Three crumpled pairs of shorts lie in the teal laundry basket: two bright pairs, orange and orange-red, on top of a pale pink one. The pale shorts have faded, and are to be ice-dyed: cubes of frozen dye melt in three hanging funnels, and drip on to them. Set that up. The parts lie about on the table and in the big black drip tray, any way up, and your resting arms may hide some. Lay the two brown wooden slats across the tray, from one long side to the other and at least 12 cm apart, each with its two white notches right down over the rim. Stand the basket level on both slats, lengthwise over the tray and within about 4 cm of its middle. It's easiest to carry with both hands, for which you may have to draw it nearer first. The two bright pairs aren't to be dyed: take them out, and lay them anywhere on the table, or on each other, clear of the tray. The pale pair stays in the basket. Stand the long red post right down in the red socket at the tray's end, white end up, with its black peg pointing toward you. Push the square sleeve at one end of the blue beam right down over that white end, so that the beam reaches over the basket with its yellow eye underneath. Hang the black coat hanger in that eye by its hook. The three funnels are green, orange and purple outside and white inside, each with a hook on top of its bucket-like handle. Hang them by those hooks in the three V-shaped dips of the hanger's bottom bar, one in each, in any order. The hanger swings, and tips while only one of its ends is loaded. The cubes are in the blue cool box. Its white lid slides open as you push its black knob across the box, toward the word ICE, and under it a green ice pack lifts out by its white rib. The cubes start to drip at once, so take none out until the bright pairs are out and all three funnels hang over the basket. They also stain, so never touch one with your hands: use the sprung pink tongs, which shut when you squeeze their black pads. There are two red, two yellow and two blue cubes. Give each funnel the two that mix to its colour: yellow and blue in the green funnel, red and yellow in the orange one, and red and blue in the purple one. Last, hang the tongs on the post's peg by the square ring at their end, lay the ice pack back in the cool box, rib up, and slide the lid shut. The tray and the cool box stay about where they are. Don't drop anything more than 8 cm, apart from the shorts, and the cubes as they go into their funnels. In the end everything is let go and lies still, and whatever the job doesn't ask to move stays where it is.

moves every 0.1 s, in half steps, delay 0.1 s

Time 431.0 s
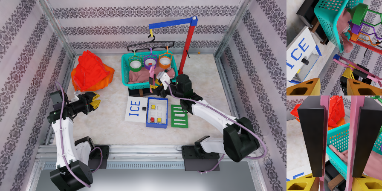C560 R512675375422526556557493582031 L445679351568539561507413548026

R481400566533554527500
R473416580529552528500
R469438587522550526500
R479456579517542524500
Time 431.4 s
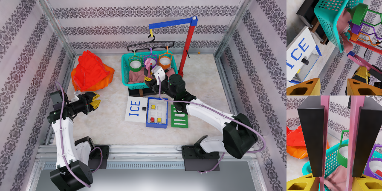C560 R505664383433512573572489569031 L445679351568539561507413548026

R486462569515536524500
R490462561515532524500
R486466556515528524500
R485472548514524521500
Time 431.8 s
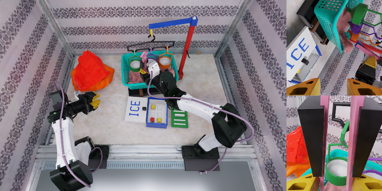C560 R501662391442506582581492558031 L445679351568539561507413548026

R492478537512520517500
R496480531512518517500
R496482529510516518500
R493486528510514516500
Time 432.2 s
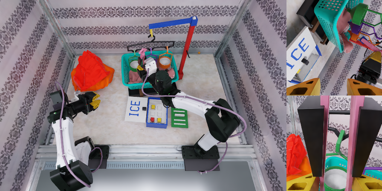C560 R499661394447502585585493553031 L445679351568539561507413548026

R493490528510514516500
R492490526510514516500
R492492526510512516500
R497490520507510514500
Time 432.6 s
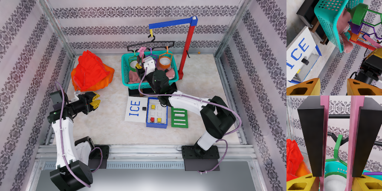C560 R497660397451498587587495549031 L445679351568539561507413548026

R499490515507508513500
R502492512506508511500
R500492511507506508500
R500496511507506508500
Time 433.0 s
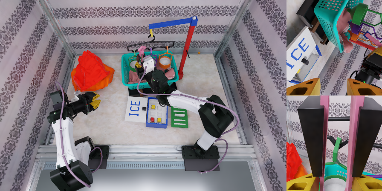C560 R497660398453497588588497547031 L445679351568539561507413548026

R500496511507504508500
R501498508505504507500
R501494504504502505500
R503490501
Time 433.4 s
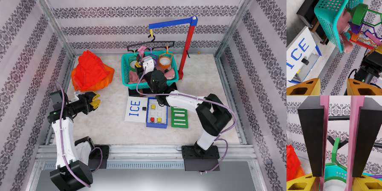C560 R497660399454495589589498546031 L445679351568539561507413548026

R500494500
hold
hold
R498506501
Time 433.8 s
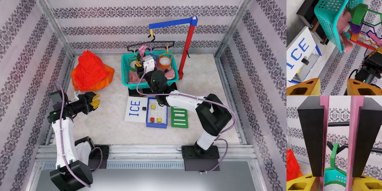C560 R497659399455492589589498545031 L445679351568539561507413548026

R500504500
R500504500
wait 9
R491514516
R483522529501500502500
R482524532
R485522529
